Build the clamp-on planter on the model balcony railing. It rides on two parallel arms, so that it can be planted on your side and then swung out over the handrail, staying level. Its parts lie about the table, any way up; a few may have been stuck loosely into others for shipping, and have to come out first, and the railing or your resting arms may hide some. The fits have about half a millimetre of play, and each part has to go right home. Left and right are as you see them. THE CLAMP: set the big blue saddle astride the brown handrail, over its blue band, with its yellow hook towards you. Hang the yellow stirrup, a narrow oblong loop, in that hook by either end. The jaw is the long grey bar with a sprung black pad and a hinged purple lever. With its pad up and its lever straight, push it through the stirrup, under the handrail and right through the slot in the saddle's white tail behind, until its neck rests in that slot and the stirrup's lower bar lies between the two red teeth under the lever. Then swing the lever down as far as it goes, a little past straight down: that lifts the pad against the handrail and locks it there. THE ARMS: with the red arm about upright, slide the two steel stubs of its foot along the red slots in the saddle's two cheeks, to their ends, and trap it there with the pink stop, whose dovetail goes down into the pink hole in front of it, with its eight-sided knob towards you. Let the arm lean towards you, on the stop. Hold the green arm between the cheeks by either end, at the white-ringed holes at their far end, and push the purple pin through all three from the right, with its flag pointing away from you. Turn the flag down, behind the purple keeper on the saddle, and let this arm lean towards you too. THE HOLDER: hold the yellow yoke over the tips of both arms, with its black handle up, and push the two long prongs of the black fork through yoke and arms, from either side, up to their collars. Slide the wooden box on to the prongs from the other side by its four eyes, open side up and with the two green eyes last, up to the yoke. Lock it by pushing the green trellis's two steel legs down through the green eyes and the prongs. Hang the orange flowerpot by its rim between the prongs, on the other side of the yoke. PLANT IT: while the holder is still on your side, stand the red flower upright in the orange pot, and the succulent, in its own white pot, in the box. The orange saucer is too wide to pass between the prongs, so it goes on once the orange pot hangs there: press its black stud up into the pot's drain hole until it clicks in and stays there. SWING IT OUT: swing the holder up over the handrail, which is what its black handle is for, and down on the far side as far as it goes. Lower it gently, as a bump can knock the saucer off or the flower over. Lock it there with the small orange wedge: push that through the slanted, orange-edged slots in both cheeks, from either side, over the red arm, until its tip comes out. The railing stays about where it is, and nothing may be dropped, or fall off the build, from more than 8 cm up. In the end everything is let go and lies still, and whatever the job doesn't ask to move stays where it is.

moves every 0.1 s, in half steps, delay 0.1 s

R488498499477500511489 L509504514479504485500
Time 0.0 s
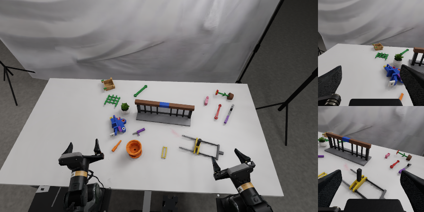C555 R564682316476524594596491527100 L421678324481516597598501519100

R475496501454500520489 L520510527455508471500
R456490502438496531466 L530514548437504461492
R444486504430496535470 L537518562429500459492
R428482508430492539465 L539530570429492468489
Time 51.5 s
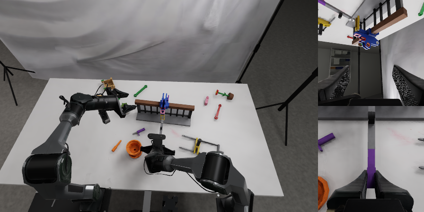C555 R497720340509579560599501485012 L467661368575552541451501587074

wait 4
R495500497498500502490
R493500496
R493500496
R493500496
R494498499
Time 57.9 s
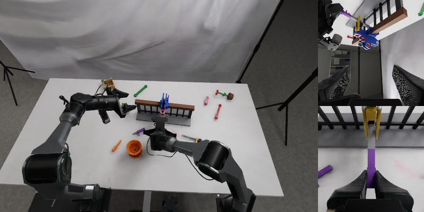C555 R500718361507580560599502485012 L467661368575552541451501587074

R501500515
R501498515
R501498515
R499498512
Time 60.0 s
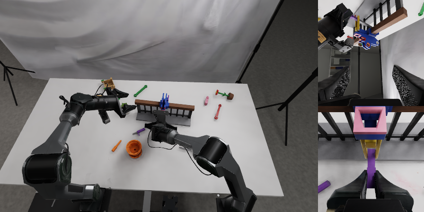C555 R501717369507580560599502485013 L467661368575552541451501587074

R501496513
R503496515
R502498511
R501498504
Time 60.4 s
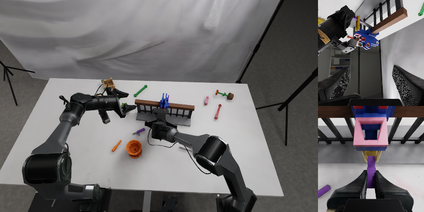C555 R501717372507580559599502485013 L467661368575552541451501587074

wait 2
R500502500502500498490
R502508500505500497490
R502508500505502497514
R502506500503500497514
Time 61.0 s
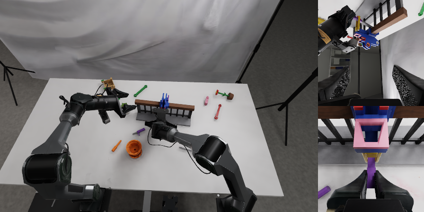C555 R501717372507580560599502484014 L467661368575552541451501587074

R502504498501500496511
hold
hold
hold
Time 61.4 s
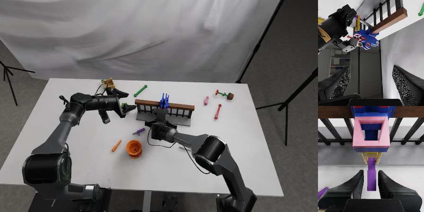C555 R501718372508579560599502484025 L467661368575552541451501587074

R498494491
R497486485
R498470475
R500456465
R508452455497488485500
R514458448494478470500
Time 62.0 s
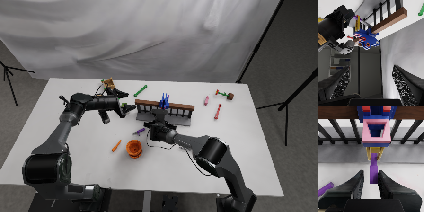C555 R500714369508579561599501486025 L467661368575552541451501587074

R522472448493462451500
R528482451489452440500
R530486458488446434492
R528484465489442432492
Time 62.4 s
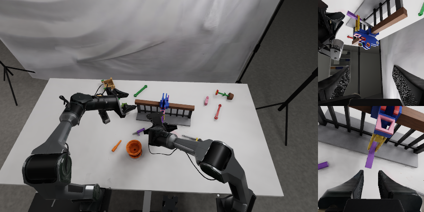C555 R502710361514578560597476509024 L467661368575552541451501587074

R527482471491442432490
R524480477493440433493
R520476484495438433493
R517474489495438433500
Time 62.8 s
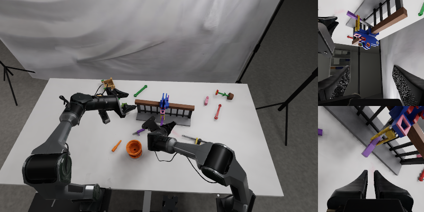C555 R506710356521576562573446542010 L467661368575552541451501587074

R514474493495438433492
R511474496497438434495
R506474499497438434500
R503474503498438436500
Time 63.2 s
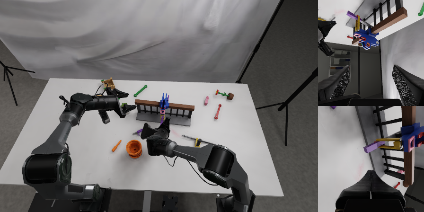C555 R508707355523570568529429564000 L467661368575552541451501587074

R499476506499438434500
R496478507501438434500
R492482508501440434500
R490484510499440434500
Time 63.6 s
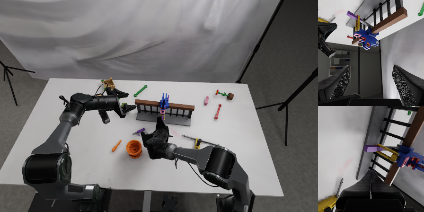C555 R509705356522563575478429567000 L467661368575552541451501587074

R485490511499440432500
R485496513499440430500
R485506513498442428500
R485514513498444428500
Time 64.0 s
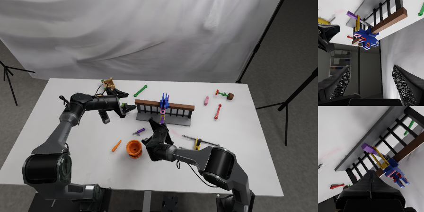C555 R507702359517556581434446552000 L467661368575552541451501587074

R487524513496444425500
R489528514496446425500
R492532517497454434500
R499534522496464444500
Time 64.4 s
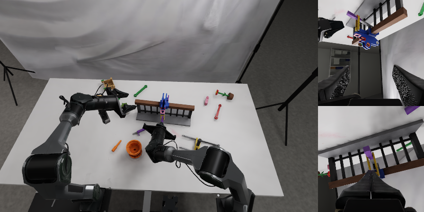C555 R505704362512552585406479527000 L467661368575552541451501587074

R507532534498480465500
R513532544498492483500
R509520533
R506508520
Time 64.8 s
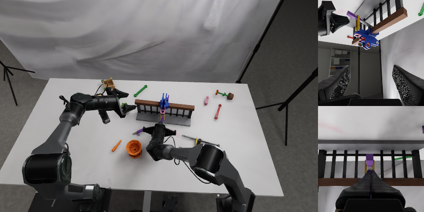C555 R506709368512551585401499514000 L467661368575552541451501587074

R503500507
R501498504
R503500505
R503500503
R503500503
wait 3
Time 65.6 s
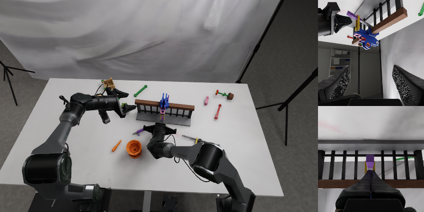C555 R506710369512551585401498515000 L467661368575552541451501587074

hold
R502514502
R502528502500500498500
R503538507
R504544511
R502544517
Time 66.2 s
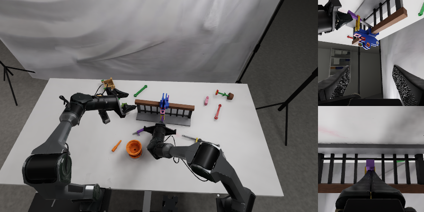C555 R506713370512550586401499514000 L467661368575552541451501587074

R504546519
R504544526
R504540528
R507530534
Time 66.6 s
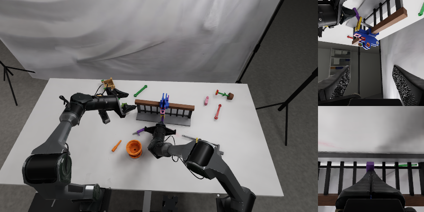C555 R507720374512550586401499514000 L467661368575552541451501587074

R507522541
R510512539
R510504535
R507498530
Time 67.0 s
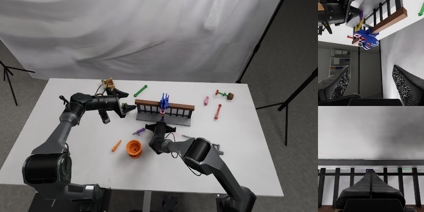C555 R507724379512551585401498515000 L467661368575552541451501587074

R506494526
R504494517
R502496509
R501492496
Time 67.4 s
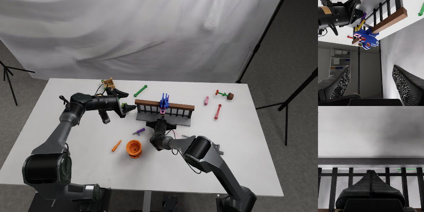C555 R508724383512551585401498515000 L467661368575552541451501587074

R501486488
R499480477
R497476469
R497474469
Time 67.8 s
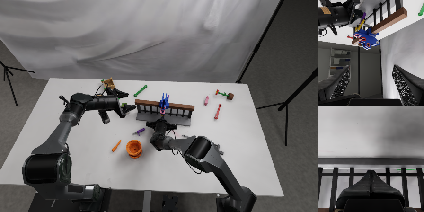C555 R508723382512552585401499514000 L467661368575552541451501587074

R500478473
R503480478
R503482478
R503480478
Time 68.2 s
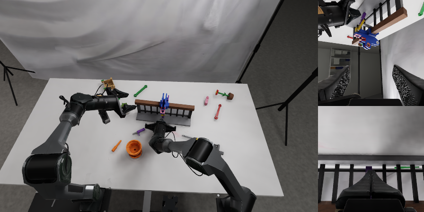C555 R507721378511552585401499513000 L467661368575552541451501587074

R503480478
R503480478
R504484484
R505486489
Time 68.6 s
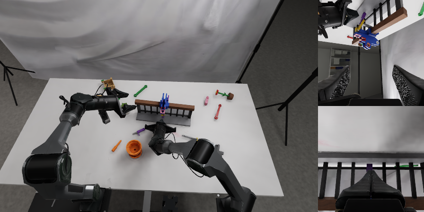C555 R507720376511551585401499514000 L467661368575552541451501587074

R504488491
R506490493
R506490493
R506490493
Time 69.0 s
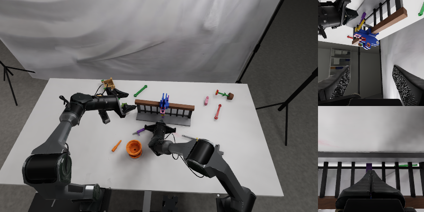C555 R507719375511551585401499514000 L467661368575552541451501587074

R503492495
R501494496
hold
hold
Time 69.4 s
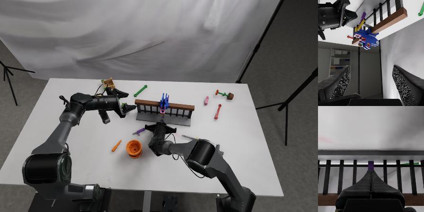C555 R507718375512551585401499515000 L467661368575552541451501587074

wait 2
R534494487496526509500 L509502496517518514500
R566488472491550521500 L521502490535534528500
R590484457489570530514 L530502486550548540486
R596486448488578534506 L537500484555556545486
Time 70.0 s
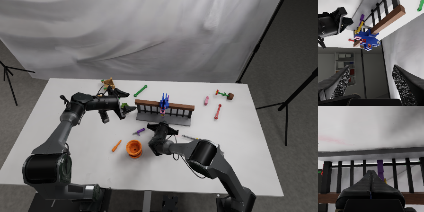C555 R513717371523554581405494530002 L468661367574554539460488591071

R595490444490582537500 L536500486559560546479
R593492443490584537500 L536500488561562547485
R588494448492584537511 L536500488562562545479
R579496452493582539511 L534500485562562545486
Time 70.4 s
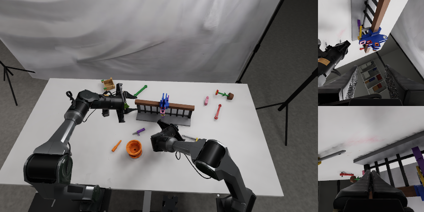C555 R528714361544564562430482569006 L474661364572561534497454589044

R559498464498580547512 L534500485562564545489
R544500477503580550507 L532500487562564543495
R539500490507580551510 L532498487560566542500
R537500498509580549508 L531498489561566540500
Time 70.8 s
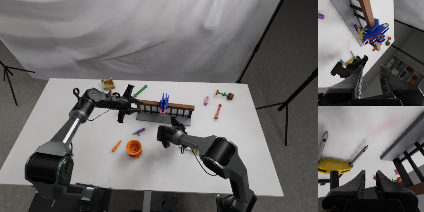C555 R537714353551577539473472592021 L479662361568567530538432563030

R541498507510580545511 L531496489561566540500
R544496514513582544507 L530496486561566538500
R548496521513584540506 L530496486561566538500
R552496526514586538500 L529496488561566538500
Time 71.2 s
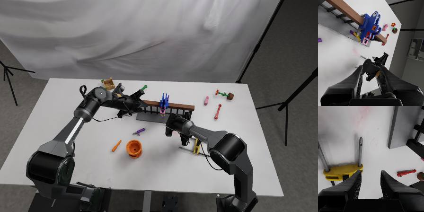C555 R543715353545587521523466591034 L483662359564571528569430520030

R556498531514586536500 L524492493554558533500
R562498533513586534500 L521492497545550527500
R566500535513586532500 L514494501529530517500
R567500538514586530500 L510496502516516510500
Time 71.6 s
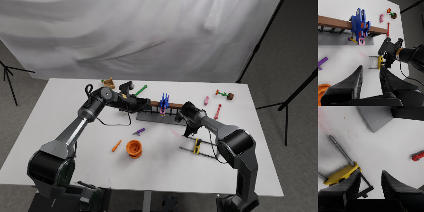C555 R552715357535593506568470567036 L486661357561574528579442480030

R571504539512588527500 L505498503507506504500
R575508540510588527500 L505496503506504501500
R579516542508588528500 L505496503
R583522541506588528500 L505496503
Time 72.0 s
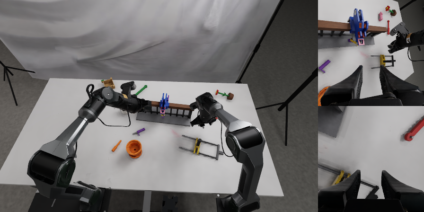C555 R563714363522598498595479525036 L486662357560574528580445474030

R582526562516584528500 L505496505
R579528584526580529500 L503496505
R569524604537566527500 L502498502
R562518617544554522500
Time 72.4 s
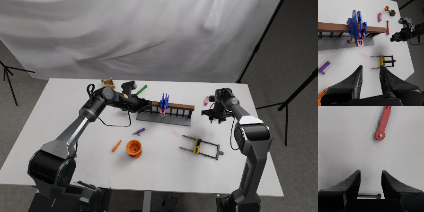C555 R576717372506600498597493479036 L487661357561574529579446473030

R549512601540538515500
R540506587535530510500
R524504557523518505500
R514504536514510503500
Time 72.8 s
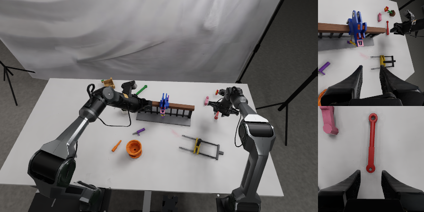C555 R583719386500599515591507459036 L487661357561574529579446473030

R509504523508506502500
R508504518506504501500
R509504516506504501500
R509504516506504501500
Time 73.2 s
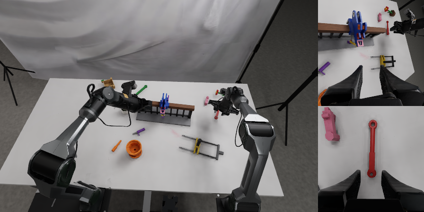C555 R584719388499598518590508457036 L487661357561574529579446472030

R507504514506504501500
R504502509
R503500507
hold
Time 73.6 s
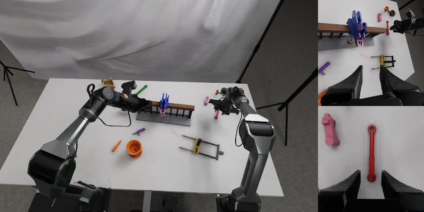C555 R585719390499598520589510456036 L487661357561574529579446472030

hold
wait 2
R502518502
R501532506500500498500
R502540509
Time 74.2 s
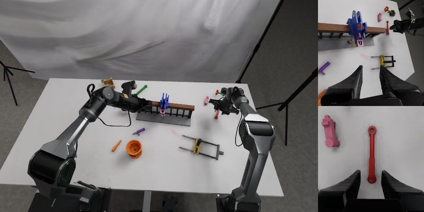C555 R585720391499598521589510456036 L487661357561574529579446472030

R501540504
R500534502
R500528500
R500524500
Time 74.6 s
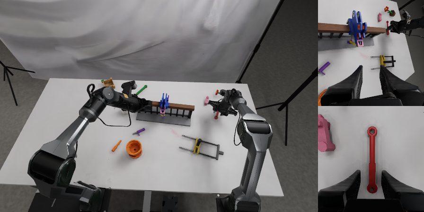C555 R585726393499598521589511455036 L487661357561574529579446472030

R500522500
R500522500
R500522500
R500514500
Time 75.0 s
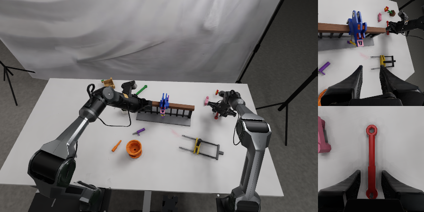C555 R585729393499598521589510455036 L487661357561574529579446472030

R500508500498498498464
R500506498498498498464
R498506498498498498480
R499506496498498498490
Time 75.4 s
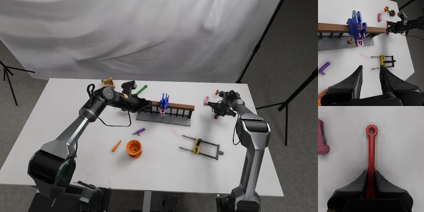C555 R585730393499598521589511455012 L487661357561574529579446472030

R499506496498498498490
R499504496498498498490
R499504496
R499504496
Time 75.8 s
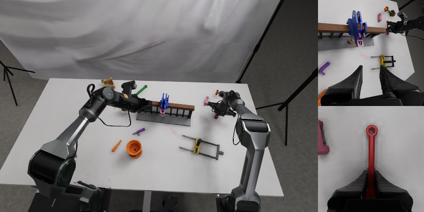C555 R586730393500598521589510455012 L487661357561574529579446472030

R499504496
R499504496
R499504496
R501504496
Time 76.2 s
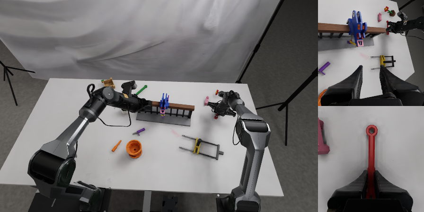C555 R586730393500598522589510455012 L487661357561574529579446472030

R501504496
R501504496
R498504498
R498504498
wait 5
R500474498
R500448498500500498490
R485420519522488483490
R471390547548478470490
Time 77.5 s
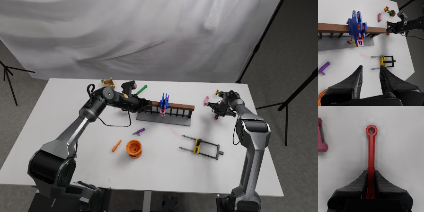C555 R586729392501598520589508456012 L487661357561574529579446472030

R442366573571466467490
R423352585582458473490
R405352577582454484490
R391352564578450489490
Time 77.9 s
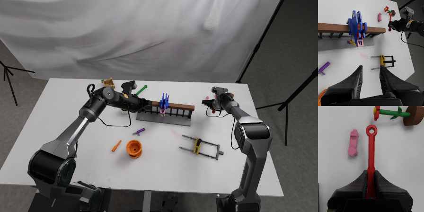C555 R577715399511587548597502476011 L487661357561574529579446472030

R375362543572446498490
R365368525565442502490
R356380502558438507490
R351388487551436510490
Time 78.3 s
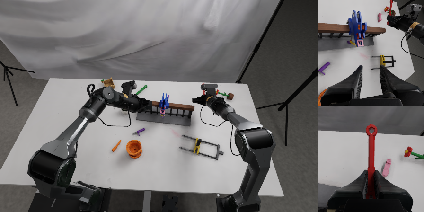C555 R558700404494566575600502506011 L487661357561574529579446472030

R352398466545434510490
R351408452539434511490
R356416437529434515490
R359422425525436516490
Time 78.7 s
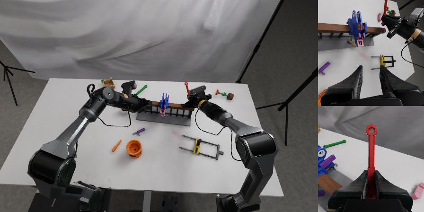C555 R534691397463551578591502542011 L487661357561574529579446472030

R366430412521436517490
R370434403519436517490
R380436395515436516490
R386436390513438515490
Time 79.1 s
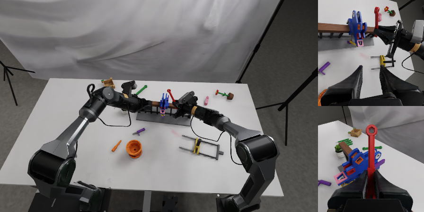C555 R513687381435543562570504571011 L487661357561574529579446472030

R401438395511444515490
R415440403509450512490
R438444422509460512490
R453448438508470512490
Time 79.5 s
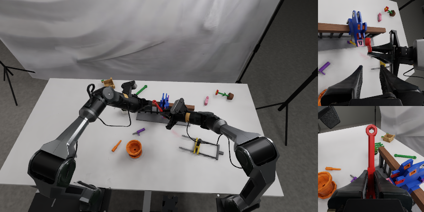C555 R498683364417539539545505589011 L487661357561574529579446472030

R472452463508482510490
R484456482508490508490
R491458494506496508490
R494458499506498508490
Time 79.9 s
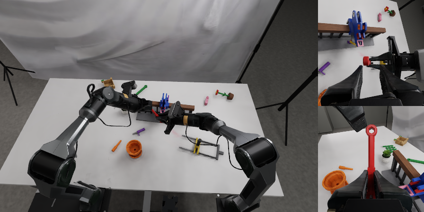C555 R494682357413537531536506593011 L487661357561574529579446472030

R494458501506498508490
R494458501508498508490
R496462501507498506490
R497472503505500505490
